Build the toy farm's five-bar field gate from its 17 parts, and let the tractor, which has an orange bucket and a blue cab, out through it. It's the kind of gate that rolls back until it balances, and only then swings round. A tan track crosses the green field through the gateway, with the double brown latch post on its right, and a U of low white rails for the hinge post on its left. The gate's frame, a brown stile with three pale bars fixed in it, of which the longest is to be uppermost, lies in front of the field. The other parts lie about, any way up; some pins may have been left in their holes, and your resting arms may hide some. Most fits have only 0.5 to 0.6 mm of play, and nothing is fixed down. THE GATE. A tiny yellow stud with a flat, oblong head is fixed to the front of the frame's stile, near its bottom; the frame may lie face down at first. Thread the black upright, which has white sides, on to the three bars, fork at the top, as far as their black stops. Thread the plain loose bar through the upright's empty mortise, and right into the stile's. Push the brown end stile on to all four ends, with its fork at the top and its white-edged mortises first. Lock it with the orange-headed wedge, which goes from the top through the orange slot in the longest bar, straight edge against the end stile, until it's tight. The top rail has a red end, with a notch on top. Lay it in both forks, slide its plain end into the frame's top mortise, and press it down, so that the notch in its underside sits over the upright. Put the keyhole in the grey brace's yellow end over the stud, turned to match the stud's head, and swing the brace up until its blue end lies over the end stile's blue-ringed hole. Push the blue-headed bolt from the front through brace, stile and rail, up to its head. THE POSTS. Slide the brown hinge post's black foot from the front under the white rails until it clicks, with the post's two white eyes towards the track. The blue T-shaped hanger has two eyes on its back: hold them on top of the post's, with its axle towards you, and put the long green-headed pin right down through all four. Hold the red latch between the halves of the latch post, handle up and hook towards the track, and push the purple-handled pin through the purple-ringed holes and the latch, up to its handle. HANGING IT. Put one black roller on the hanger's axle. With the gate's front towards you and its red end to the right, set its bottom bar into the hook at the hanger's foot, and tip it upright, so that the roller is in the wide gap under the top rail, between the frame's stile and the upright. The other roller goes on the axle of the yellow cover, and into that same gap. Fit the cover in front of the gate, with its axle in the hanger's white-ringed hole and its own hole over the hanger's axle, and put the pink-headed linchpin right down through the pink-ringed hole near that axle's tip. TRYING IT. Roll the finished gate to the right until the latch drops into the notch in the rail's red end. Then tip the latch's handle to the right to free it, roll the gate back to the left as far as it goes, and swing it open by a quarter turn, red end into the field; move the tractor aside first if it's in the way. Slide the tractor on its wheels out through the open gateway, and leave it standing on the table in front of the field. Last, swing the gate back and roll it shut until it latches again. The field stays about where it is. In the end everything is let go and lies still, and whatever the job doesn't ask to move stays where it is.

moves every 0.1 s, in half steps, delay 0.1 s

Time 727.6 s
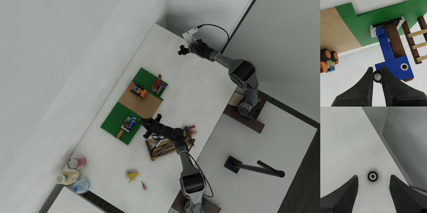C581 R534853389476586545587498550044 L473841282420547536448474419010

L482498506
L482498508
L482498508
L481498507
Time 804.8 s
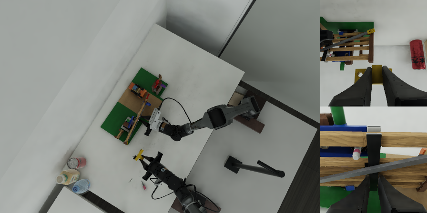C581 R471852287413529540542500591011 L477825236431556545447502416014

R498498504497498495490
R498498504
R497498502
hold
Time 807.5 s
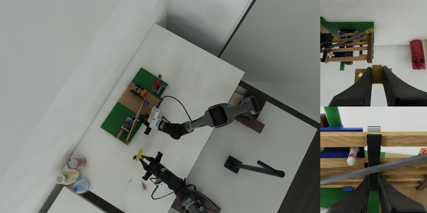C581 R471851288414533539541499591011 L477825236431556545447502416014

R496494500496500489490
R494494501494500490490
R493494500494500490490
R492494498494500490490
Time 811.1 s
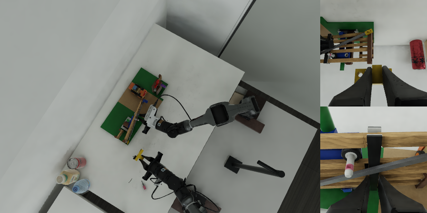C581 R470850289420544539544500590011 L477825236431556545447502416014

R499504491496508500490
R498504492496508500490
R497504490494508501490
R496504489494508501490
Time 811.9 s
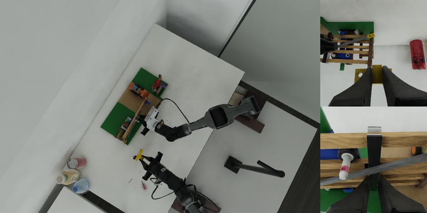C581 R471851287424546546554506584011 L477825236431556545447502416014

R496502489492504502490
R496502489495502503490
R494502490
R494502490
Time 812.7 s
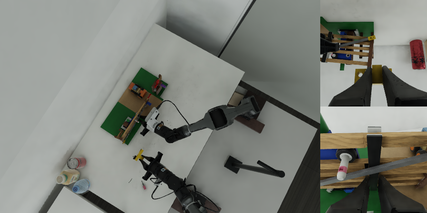C581 R471851287425546548558510581011 L477825236431556545447502416014

R496500493
R496500493
R497502495
R497502495
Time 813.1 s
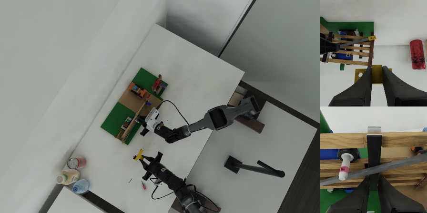C581 R471851286425546547557510581011 L477825236431556545447502416014

R498500497
hold
hold
hold
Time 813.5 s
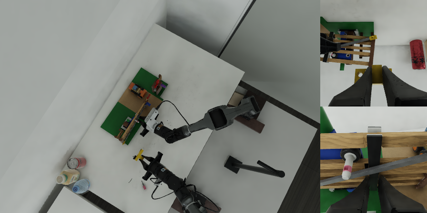C581 R471851286424546547557510582011 L477825236431556545447502416014

hold
R500500500500502500516
R500500500500502500516
R500500500500500500512
R504506502
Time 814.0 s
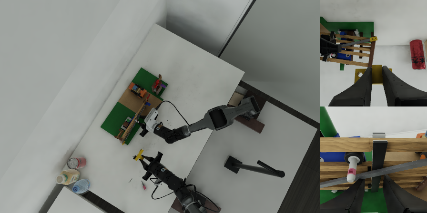C581 R470850285424545546556511582025 L477825236431556545447502416014

R505508504
R505506504
R512498500
R518486494
R522474490
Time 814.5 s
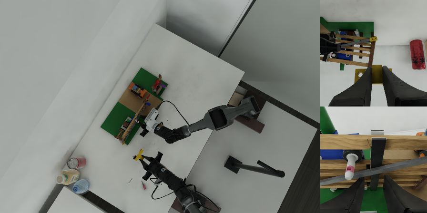C581 R471851285424546546556510582026 L477825236431556545447502416014

R527466487
R521476492
R513488499
R506498503
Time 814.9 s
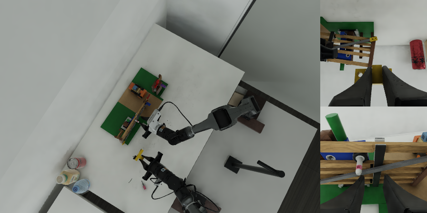C581 R473846283423545546555511582026 L477825236431556545447502416014

R505502504
R505502504
R503502505
hold
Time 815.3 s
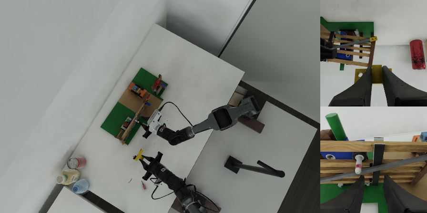C581 R474846283424546546556510582026 L477825236431556545447502416014

hold
hold
R518500499502500499505
R533502497500502500505
R546516515501502502500
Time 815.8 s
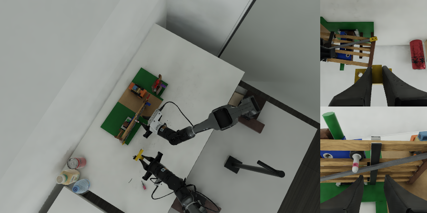C581 R475846283424546546556510582028 L477825236431556545447502416014

R551530531
R543536537501498506500
R539524554499496505500
R538512568496496505500
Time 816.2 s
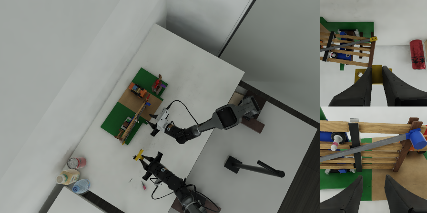C581 R485850287424546546556509583030 L477825236431556545447502416014

R537506575493494504500
R534502577492492502500
R530498578493490500500
R517500557495494499500
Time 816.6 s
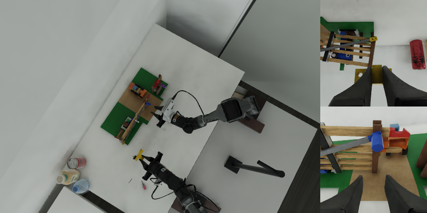C581 R491850298421546541552513585030 L477825236431556545447502416014

R493514520
R476526491
R468532482
R471534482
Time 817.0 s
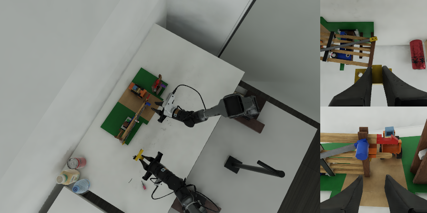C581 R490850302420546538549514586030 L477825236431556545447502416014

R480528489
R483526498
R482524506
R483522510
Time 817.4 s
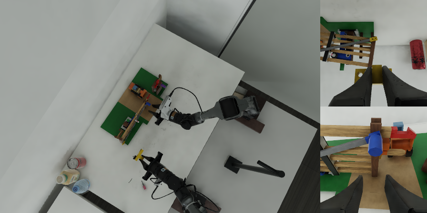C581 R487853299420547538549514586030 L477825236431556545447502416014

R483522510501504497500
R483522510
R482522513
R487520517
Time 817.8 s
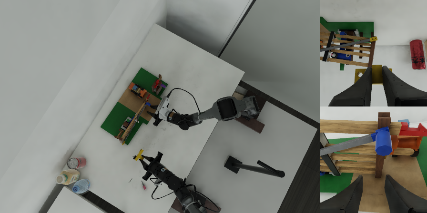C581 R485854298420547537548513587030 L477825236431556545447502416014

R491516517
R495512515
R495510512
R495510512
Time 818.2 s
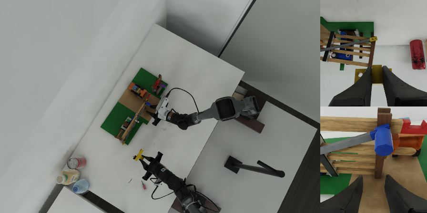C581 R484855299420547537548513586030 L477825236431556545447502416014

R497508511
R500506507
R500502504
R500498504
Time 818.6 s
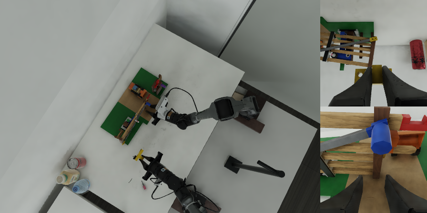C581 R483857300421548538549513586030 L477825236431556545447502416014

R499496503
R499496503
hold
hold
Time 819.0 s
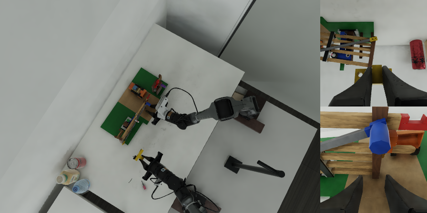C581 R483857300421548539550513586030 L477825236431556545447502416014

R495498508500502504500
R491498512502504508500
R490498511501504506500
R489502509501502506500
R488502507501500506500
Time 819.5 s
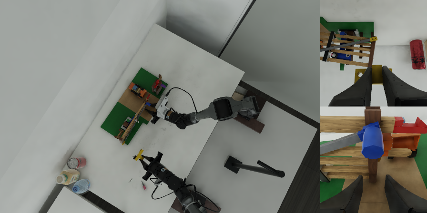C581 R483857302421546541552514584030 L477825236431556545447502416014

R490504506
R488504503
R487506501500498500500
R487506498
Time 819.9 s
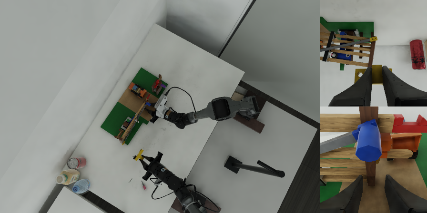C581 R481858303421544542552514584030 L477825236431556545447502416014

R492504498
R495504496
R498504497
R500502496
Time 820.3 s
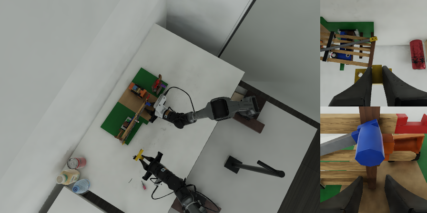C581 R480859304421544542552515584030 L477825236431556545447502416014

R500502496501496497470
R499502494501496497470
R499502494502496499485
R500502496500496500490
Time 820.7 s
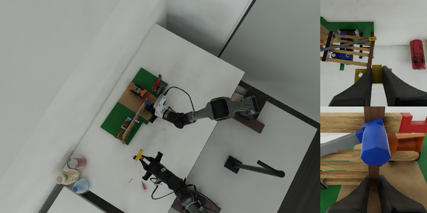C581 R480859304420544542552514584011 L477825236431556545447502416014

R500502496499498498490
R501502497499498498490
hold
hold
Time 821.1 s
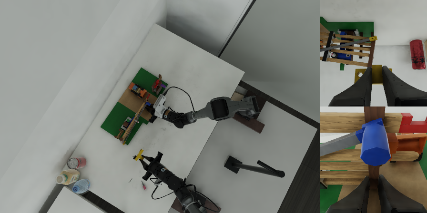C581 R479859303420544541551514585011 L477825236431556545447502416014

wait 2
R504498500502500499490
R504494500505502497490
R506488503510502497490
R506482506511502496490
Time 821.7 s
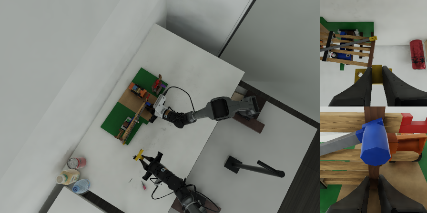C581 R480858304421544541551512585011 L477825236431556545447502416014

R506482506512502497490
R506480506512502497490
R504480507512502497490
R504480507512504497490
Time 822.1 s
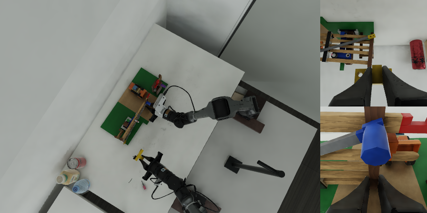C581 R480857305422545544551506586011 L477825236431556545447502416014

R501480506512504497490
R500480504512504497490
R499480503512502497490
R498482501511502498490
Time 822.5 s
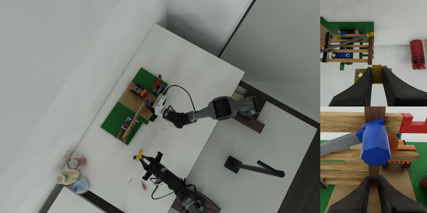C581 R481855306424545547552500585011 L477825236431556545447502416014

R498484501507502500490
R497488499
R497490499
R499490498
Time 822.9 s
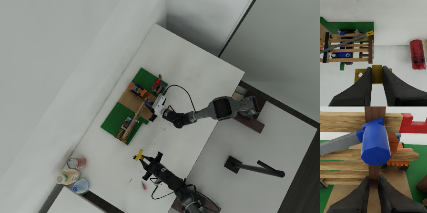C581 R481855306425545548552497585011 L477825236431556545447502416014

R497490499
R497490499
R497492499
R498494501
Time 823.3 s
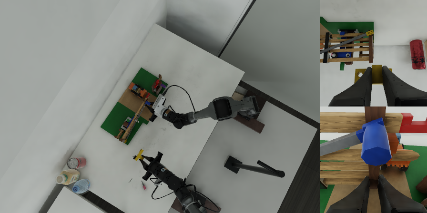C581 R481854306424544548552496585011 L477825236431556545447502416014

R500496500
R498496501
R498496501
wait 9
L497500515497498499490
L495500531495498499490
